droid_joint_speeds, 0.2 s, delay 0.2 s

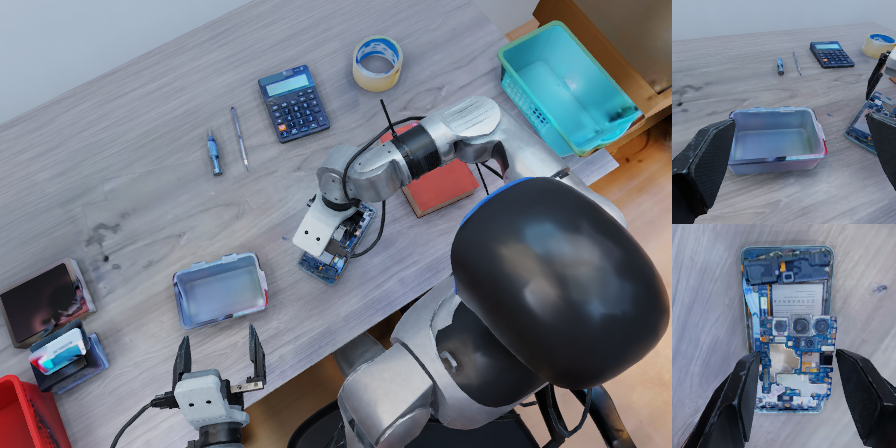R joints -88 -17 80 4 24 51 58, 240 51 55, -10 17 -98, 89 45 -2, 49. L joints 16 19 74 -39 -20 48 -85, 166 274 161, 89 -40 -24, -39 -92 6, 82. Camera 47 167 791, 26 -16 -95, -54 -84 0

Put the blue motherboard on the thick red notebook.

[0.00, -0.01, 0.00, 0.00, 0.00, -0.01, 0.00, 0.60, 0.00, 0.00, 0.00, 0.00, 0.00, 0.00, 0.00, 0.00]
